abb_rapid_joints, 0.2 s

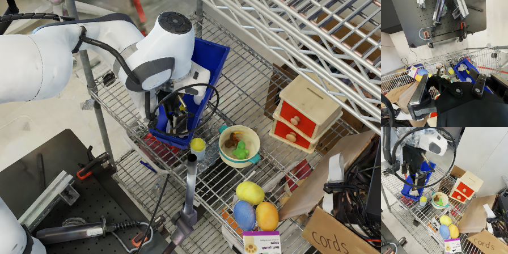R joints 4 -5 -5 -131 2 120 8, 478 1 325, -9 4 -99, 16 99 3, 88. Camera 84 -610 1439, 33 42 -85, 79 -61 0
MoveAbsJ [3.8,-5.2,-4.7,-130.6,1.6,120.2,7.5], vmax, fine, tool0;
g_MoveTo 88.4;

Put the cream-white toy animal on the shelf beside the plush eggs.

MoveAbsJ [5.3,2.4,-2.8,-124.8,0.1,121.6,18.7], vmax, fine, tool0;
